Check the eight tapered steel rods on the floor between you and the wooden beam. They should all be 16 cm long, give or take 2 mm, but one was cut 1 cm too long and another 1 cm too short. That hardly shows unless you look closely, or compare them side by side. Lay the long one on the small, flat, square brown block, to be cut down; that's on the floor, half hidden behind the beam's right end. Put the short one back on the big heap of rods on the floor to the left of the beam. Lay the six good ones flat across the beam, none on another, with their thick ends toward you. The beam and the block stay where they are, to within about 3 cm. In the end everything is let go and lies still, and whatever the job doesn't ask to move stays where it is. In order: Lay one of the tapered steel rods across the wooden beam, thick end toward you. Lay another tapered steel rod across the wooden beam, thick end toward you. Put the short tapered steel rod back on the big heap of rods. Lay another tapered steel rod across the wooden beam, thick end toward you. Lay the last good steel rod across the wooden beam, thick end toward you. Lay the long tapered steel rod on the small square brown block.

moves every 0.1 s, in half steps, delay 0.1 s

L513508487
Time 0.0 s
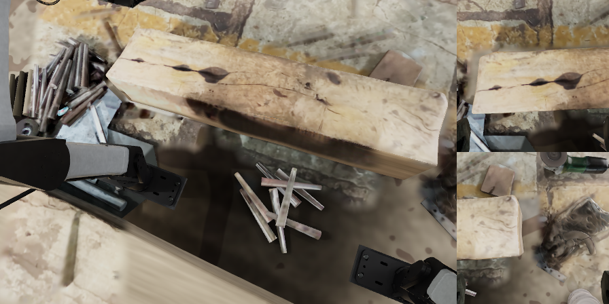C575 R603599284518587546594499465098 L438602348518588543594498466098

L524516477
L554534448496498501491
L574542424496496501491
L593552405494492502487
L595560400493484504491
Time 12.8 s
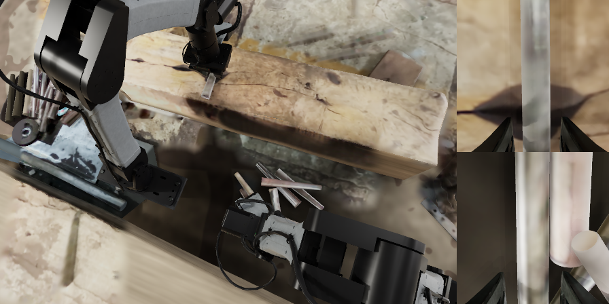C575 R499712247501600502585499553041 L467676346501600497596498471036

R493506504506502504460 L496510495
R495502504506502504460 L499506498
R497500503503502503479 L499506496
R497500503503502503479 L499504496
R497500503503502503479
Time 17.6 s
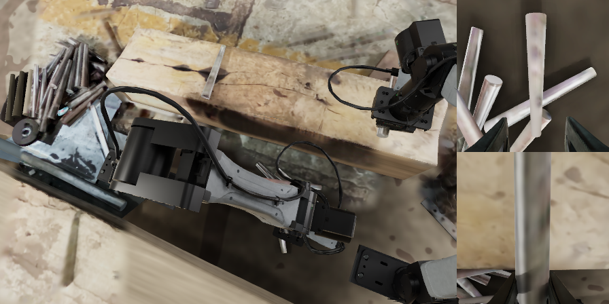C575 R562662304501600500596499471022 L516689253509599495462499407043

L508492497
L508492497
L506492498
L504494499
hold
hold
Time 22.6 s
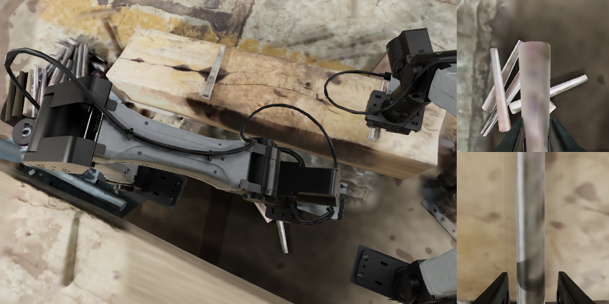C575 R562667307502600501596499472036 L513659269532594492485497401019

R413418441499472503500 L367438669502456499490
R399444437496470501500 L368458667503460497490
R399464437498472501505 L371470655502462493490
R399474439499472503505 L374470646502466489490
R402478442501472502500 L370470635504466486490
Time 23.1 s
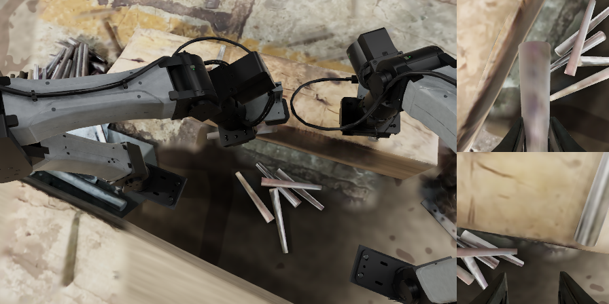C575 R541660298502600501600498495040 L486655308529595505525497403019

R406484441501472502500 L368470627506468485490
R406490441501470502500 L362470616508468487490
R407496443501470502500 L359472607510470486490
R406504447501470504505 L353472596510472486490
R406514452501468502505 L349472591513472487490
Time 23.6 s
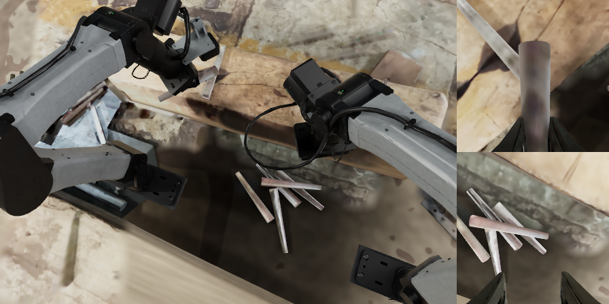C575 R521660288501600502598499519042 L453654335528594516560496420019

R407524455501468502500 L347470585513472489490
R404526459503468503500 L345462586518472490490
R404530465504470505500 L340456582520472491490
R402532472504472507500 L333458575521470493490
R409546476504474507500 L331458568521470495490
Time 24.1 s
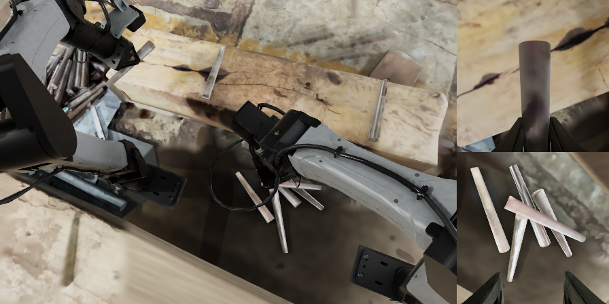C575 R502669279502600501591497542045 L414656351524594524582494444019

R418556477504474507500 L328458564521470495490
R433570483504476507500 L326458567522470497490
R443580488504478507500 L323458570523470499490
R460570494504484507500 L328478566521472499490
R476560498503488508500 L332496565519472500490
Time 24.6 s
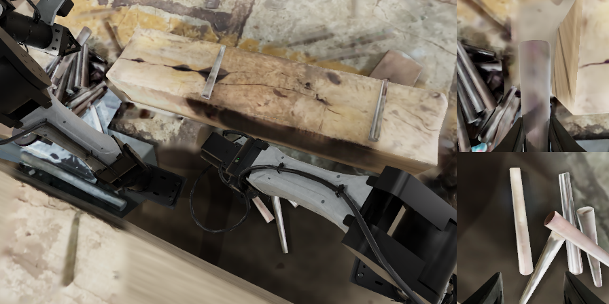C575 R490686275501600502585498553045 L375658363516593534595495468019

R489530498502492506500 L355544557519474500490
R492510496502494506500 L374580553519474500490
R494496496501496504500 L417602543519476500490
R499494492 L442604541520478504490
R501494491 L463566540522486508490
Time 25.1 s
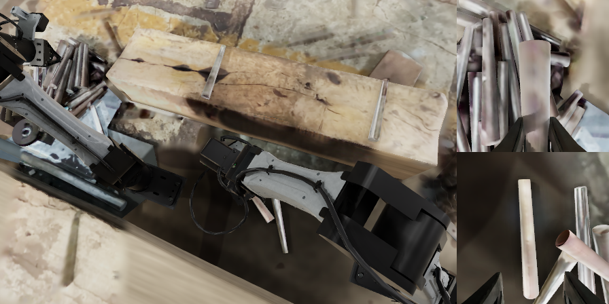C575 R489691276499600504584499555045 L353685367513593535599492486019

R503494491 L472532537522492509490
R503494491 L474492536522496509490
R502492493 L477466533520498508490
R501490496 L482456527517498507490
R499490498 L489456523516498503490
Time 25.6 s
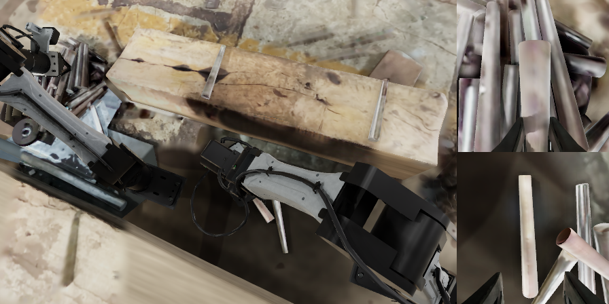C575 R489691275500600503583499556045 L351694369509592538599495489019

R499490498 L490456520514500504490
R499490498 L492458520513500502490
R497490499 L493458517511500502490
R497492499 L492460515511500502490
R497494499 L492462513510500505490
